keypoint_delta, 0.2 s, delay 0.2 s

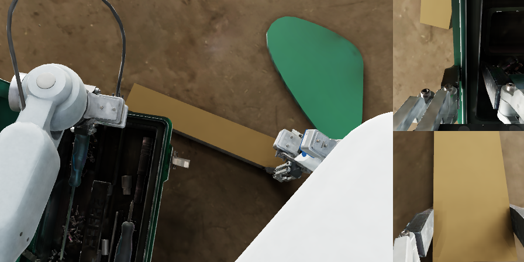R 169 1164 242, -48 85 22, 40 -1 92, 70. L -200 1014 292, 3 98 19, -16 20 -97, 24. Camera 1188, 0 97 25, 100 0 0

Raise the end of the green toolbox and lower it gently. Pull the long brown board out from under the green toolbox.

R511500500515500542488502465 L499497500504495523496505476
